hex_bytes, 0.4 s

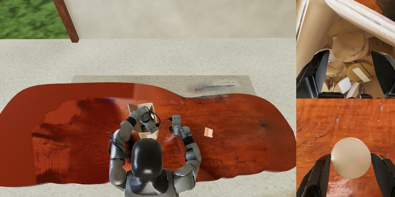R 162 1085 502, 1 85 53, 100 -1 -2, 49. L -15 1006 465, 14 99 -8, -83 8 -55, 56. Camera 1117, -1 82 57, 100 2 0

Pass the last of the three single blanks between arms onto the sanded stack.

7F380B8067F27E48147A08047F880E800800800555
